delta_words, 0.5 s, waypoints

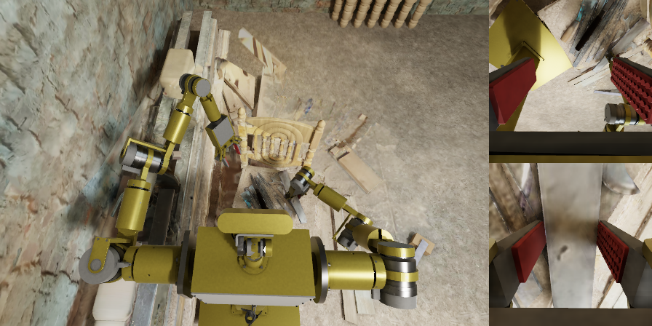R 271 1427 633, -2 100 8, 96 0 26, 48. L -55 976 612, 26 94 -22, 63 0 78, 70. Camera 1445, 0 86 52, 100 1 0

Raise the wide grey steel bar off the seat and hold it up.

R right 6 up 37 near 49 ccw 1 close 19 L right 0 tipaway 0 open 2
